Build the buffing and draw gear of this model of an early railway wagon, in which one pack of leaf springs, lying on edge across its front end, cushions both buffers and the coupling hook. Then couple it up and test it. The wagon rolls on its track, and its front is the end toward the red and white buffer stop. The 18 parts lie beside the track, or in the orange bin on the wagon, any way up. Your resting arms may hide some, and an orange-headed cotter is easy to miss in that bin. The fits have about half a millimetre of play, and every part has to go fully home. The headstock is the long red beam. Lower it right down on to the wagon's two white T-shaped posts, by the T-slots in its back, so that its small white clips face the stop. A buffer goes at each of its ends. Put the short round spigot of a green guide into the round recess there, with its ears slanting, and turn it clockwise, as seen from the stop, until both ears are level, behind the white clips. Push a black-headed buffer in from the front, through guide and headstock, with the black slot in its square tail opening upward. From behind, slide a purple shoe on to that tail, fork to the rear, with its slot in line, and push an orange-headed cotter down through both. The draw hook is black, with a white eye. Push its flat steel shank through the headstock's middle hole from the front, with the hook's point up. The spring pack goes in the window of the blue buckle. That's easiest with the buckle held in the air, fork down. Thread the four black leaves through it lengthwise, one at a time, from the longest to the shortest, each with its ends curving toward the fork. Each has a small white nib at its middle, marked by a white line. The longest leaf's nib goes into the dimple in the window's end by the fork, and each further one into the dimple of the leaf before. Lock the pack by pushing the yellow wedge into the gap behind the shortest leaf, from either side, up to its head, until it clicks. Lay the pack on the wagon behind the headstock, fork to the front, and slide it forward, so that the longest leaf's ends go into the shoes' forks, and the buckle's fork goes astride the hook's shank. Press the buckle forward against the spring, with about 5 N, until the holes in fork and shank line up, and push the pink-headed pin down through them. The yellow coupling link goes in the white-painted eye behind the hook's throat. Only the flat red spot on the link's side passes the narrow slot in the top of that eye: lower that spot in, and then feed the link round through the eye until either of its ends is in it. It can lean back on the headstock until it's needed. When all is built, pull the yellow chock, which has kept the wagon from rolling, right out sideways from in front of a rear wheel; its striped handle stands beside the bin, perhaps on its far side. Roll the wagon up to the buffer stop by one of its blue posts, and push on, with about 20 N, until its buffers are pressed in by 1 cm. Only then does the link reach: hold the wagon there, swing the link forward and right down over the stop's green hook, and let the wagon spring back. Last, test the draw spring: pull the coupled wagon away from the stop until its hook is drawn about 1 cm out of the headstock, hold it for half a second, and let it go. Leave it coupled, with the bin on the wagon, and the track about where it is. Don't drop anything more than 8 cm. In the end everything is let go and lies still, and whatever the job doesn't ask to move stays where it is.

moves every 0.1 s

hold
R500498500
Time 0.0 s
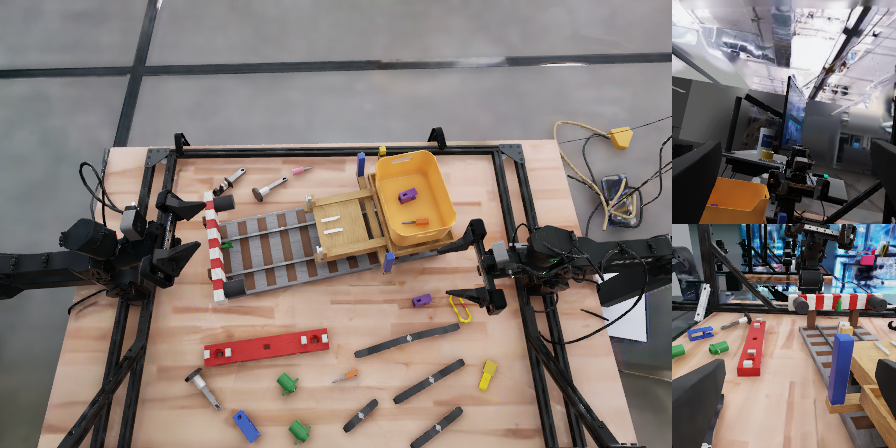C565 R547713319401505490490500600080 L437679333590457511504482402080

R499495499500500498500
R498492499500500497500
R497488498500500496500
R495487498500500495500
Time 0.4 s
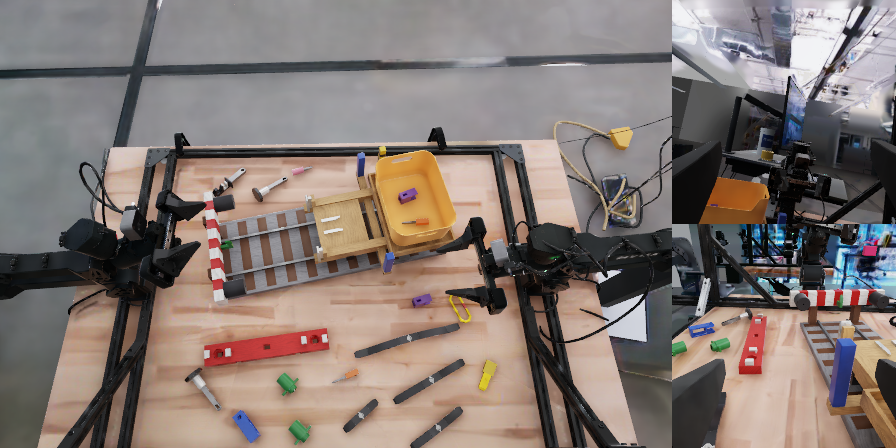C565 R546711318401510490490500599080 L437679333590457511504482402080

R493485498499499495500
R490484498499499495500
R486484496500499494500
R483484495500500493500
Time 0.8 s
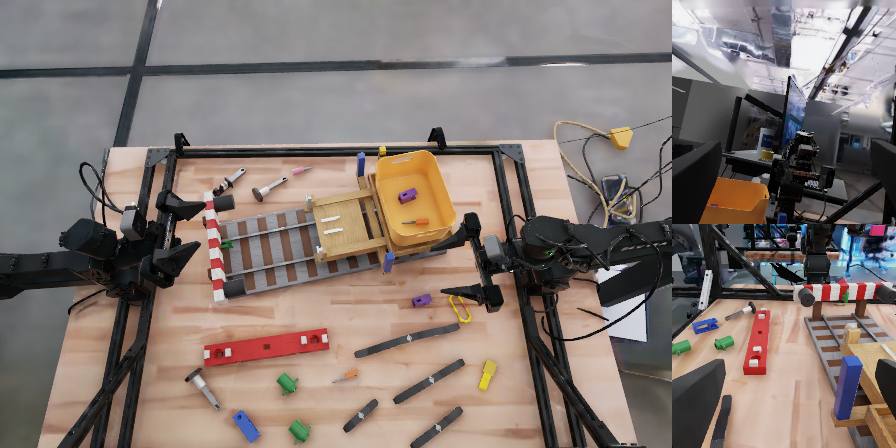C565 R542705317402519489489502599080 L437679333590457511504482402080

R479485495500500492500
R475485494500500492500
R470488493500500492500
R466491492500500491500
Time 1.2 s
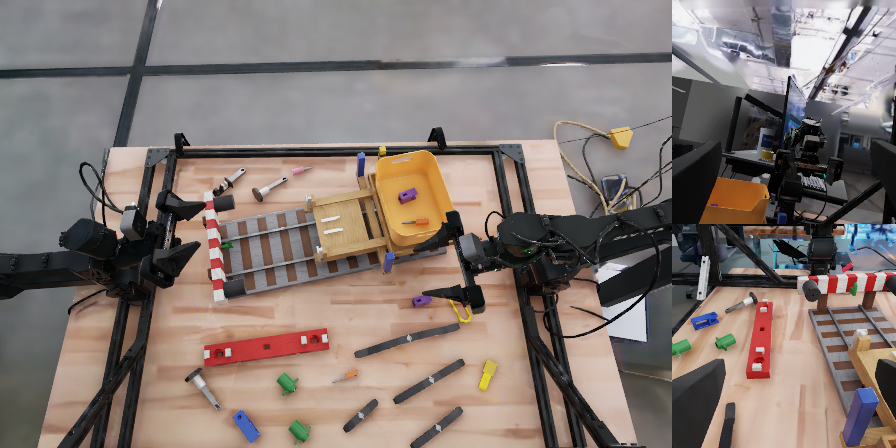C565 R531702314406532488489503599080 L437679333590457511504482402080

R463495490501499491500
R460499489501499491500
R458503488501500491500
R456508487501500491500
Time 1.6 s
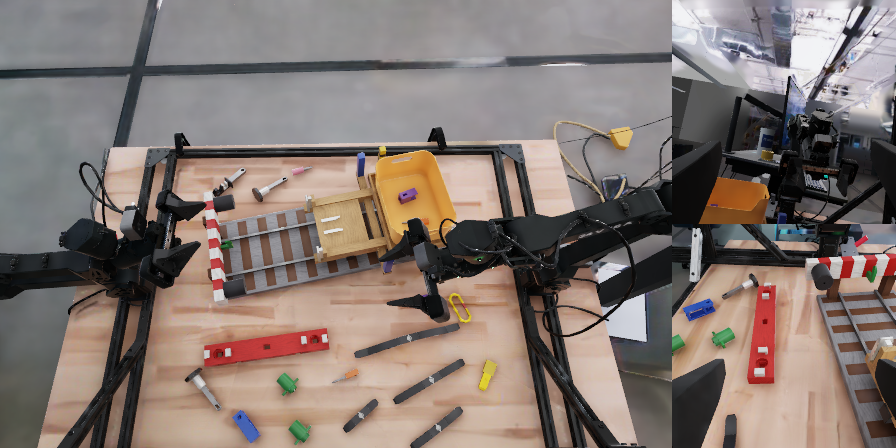C565 R515703310412545488488503599080 L437679333590457511504482402080

R455513486501500491500
R455519486501500491500
R456523485501500492500
R458527485502500492500
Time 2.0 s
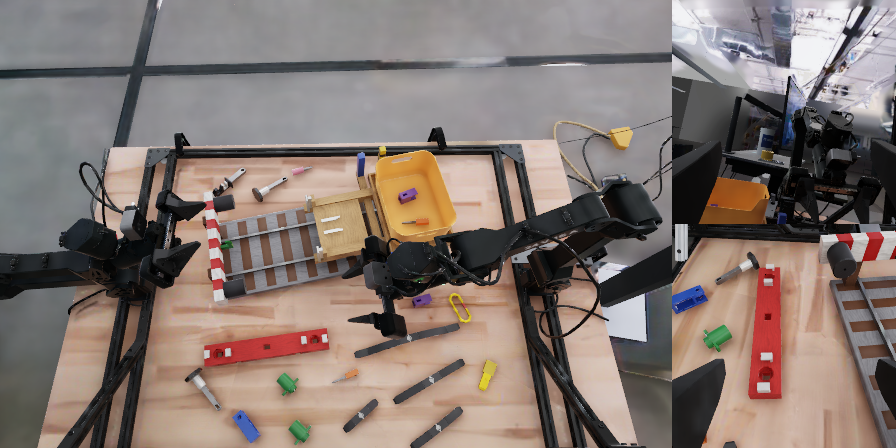C565 R498712304418557489489503599080 L437679333590457511504482402080

R460531485502500492500
R463533486501500493500
R466536486501500493500
R470535487502500494500
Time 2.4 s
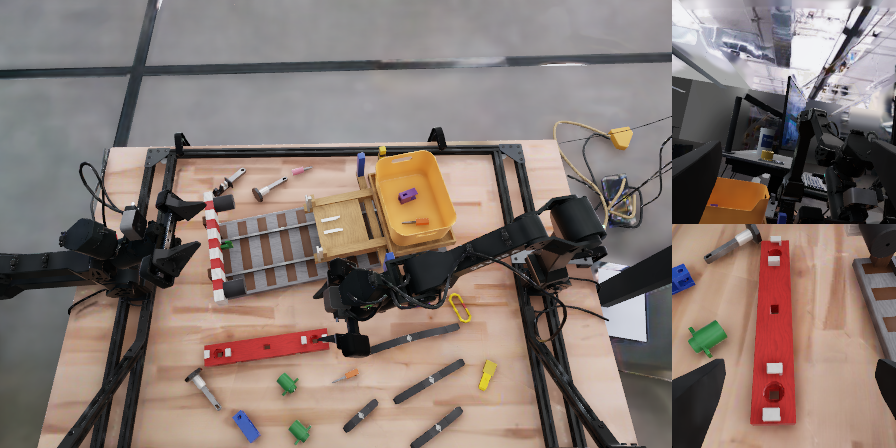C565 R484727299425566490488501599080 L437679333590457511504482402080

R474535488502500494500
R478533490501500495500
R481530491501500495500
R485527492501500496500
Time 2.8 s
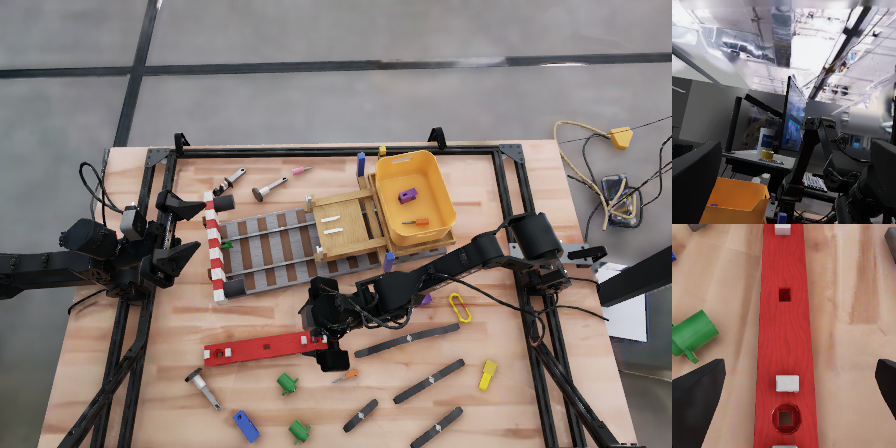C565 R476741295431572492488500599080 L437679333590457511504482402080

R488520493501500498500
R492515496501500498500
R494507498
R497502499
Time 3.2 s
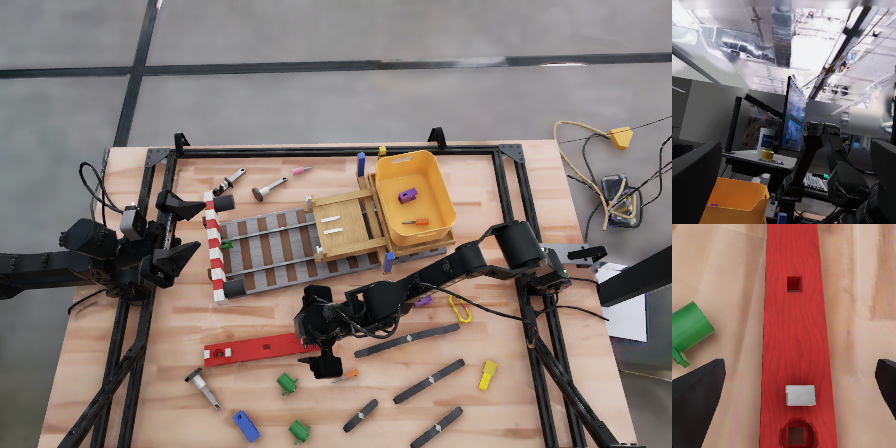C565 R474747293433574492488499599080 L437679333590457511504482402080

hold
R498498500
R498498500
hold
hold
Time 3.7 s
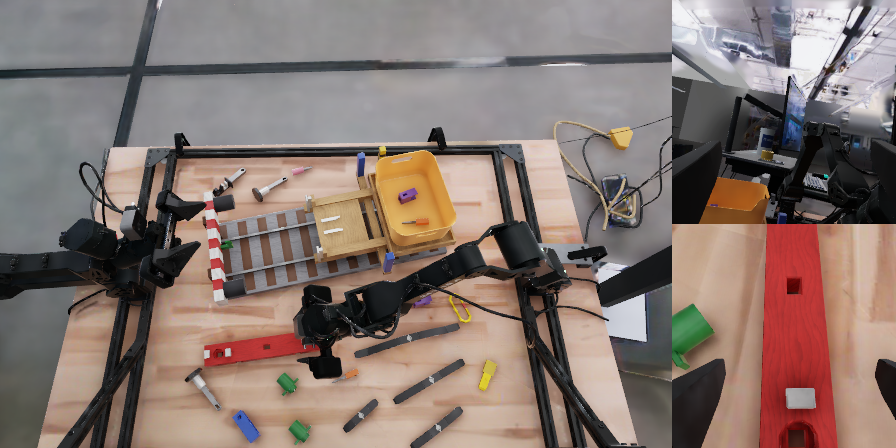C565 R474746293433573492488500599080 L437679333590457511504482402080

hold
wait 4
R490506499499500501481
R479511498499500502481
R475515497499500502487
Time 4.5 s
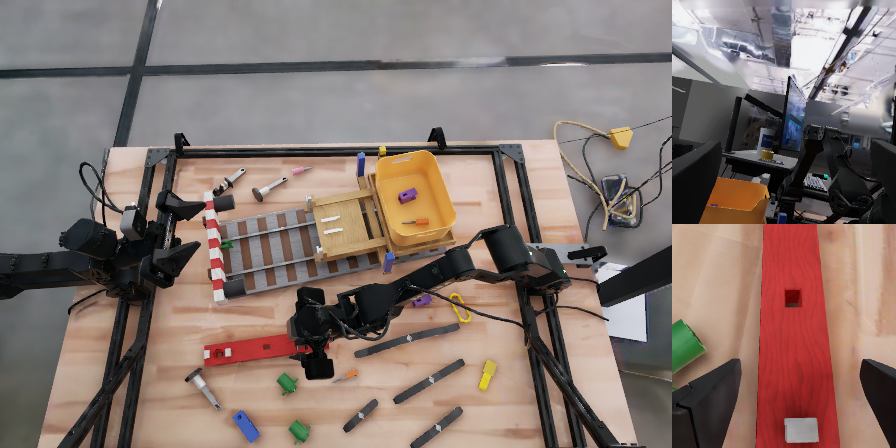C565 R468749293431572492489500599062 L437679333590457511504482402080

R477517496
R486510497
R493506499
R495504499
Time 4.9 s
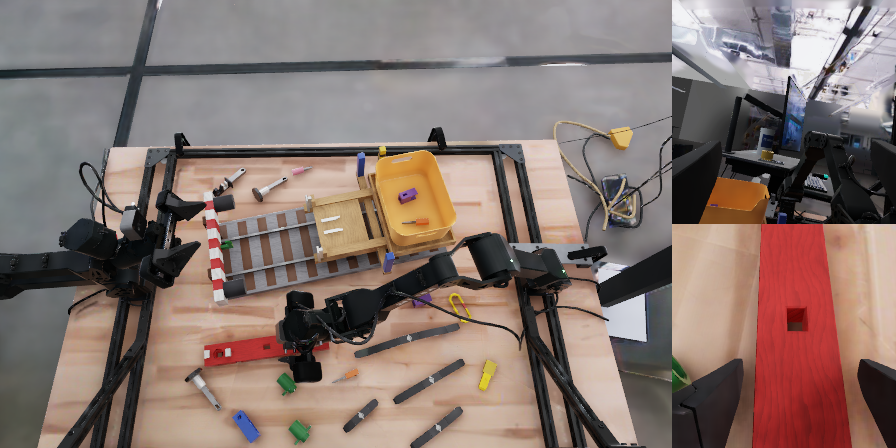C565 R463753292431572492489500599061 L437679333590457511504482402080

R497504499
hold
hold
hold
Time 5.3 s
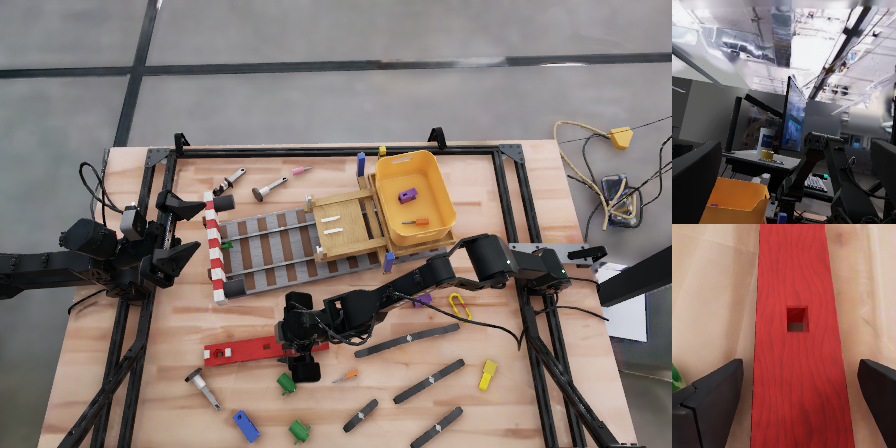C565 R463754292431572492489500599061 L437679333590457511504482402080

R500499500500500501460
R500499500500500501460
R500500500500500500460
R500500499500500500460
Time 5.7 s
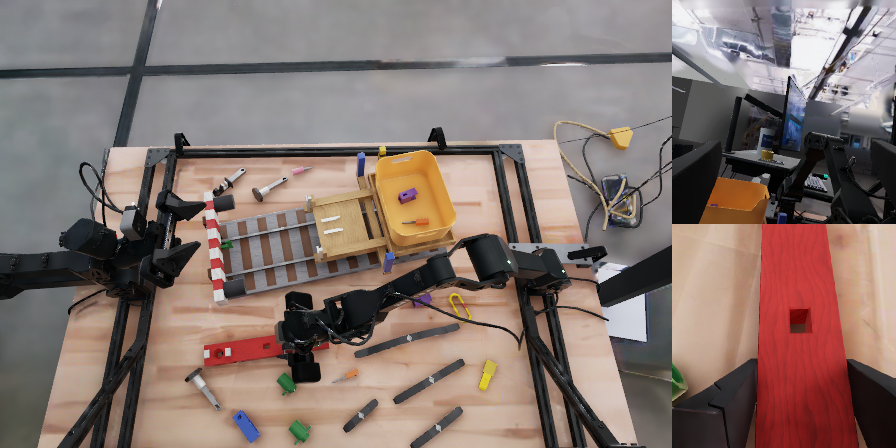C565 R463754292431572492489501599044 L437679333590457511504482402080

R500500500500500500460
R500500501500500500460
R500497500
R500495500
R500489500
